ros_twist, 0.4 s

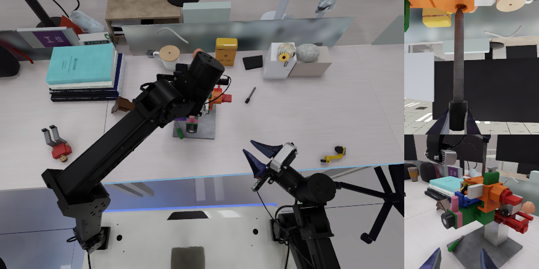R 219 -177 246, 70 71 1, 71 -70 -3, 34. L 415 -30 347, 86 -7 -50, 10 99 4, 14. Camera 32 -29 793, 39 -3 -92, -4 -100 1

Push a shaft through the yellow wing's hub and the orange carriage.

right_twist: {linear: {x: 0.000, y: 0.000, z: 0.000}, angular: {x: 0.00, y: 0.00, z: 0.00}}
right_gripper: {position: 0.035}
left_twist: {linear: {x: 0.002, y: 0.001, z: -0.019}, angular: {x: 0.00, y: 0.00, z: 0.00}}
left_gripper: {position: 0.000}
